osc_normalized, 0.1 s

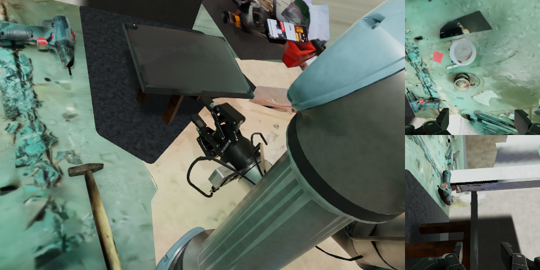R 475 -327 162, 91 40 1, 1 -6 100, 55. L 378 353 422, 49 -3 -87, 1 100 -3, 88. Camera 1 5 708, 54 -42 -73, -25 -91 34

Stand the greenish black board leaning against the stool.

[-0.003, -0.003, 0.000, 0.001, 0.002, -0.006, -0.26, 0.000, 0.000, 0.000, 0.000, 0.000, 0.000, -1.00]
